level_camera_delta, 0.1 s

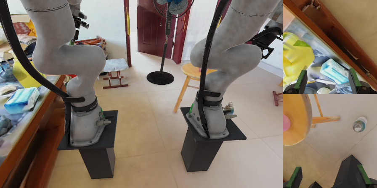R 652 291 813, -24 95 22, 69 33 -64, 91. L -475 218 901, -35 93 -15, 83 23 -52, 73. Camera 847, 0 57 82, 100 0 0

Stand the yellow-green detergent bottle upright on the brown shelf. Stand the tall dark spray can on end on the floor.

R534524494492509510500 L481501508486509507499
